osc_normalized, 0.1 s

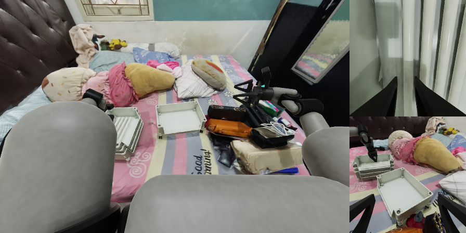R 533 -226 328, 37 91 -15, 93 -38 -1, 89. L 494 448 95, 12 0 -99, -5 -100 -1, 24. Base. Camera 65 61 644, 69 0 -72, 1 -100 0

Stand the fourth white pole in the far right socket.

[0.000, 0.000, 0.000, 0.000, 0.000, 0.000, -0.98, -0.012, 0.007, -0.013, 0.003, 0.034, 0.007, 0.48, 0.000, 0.000, 0.000]
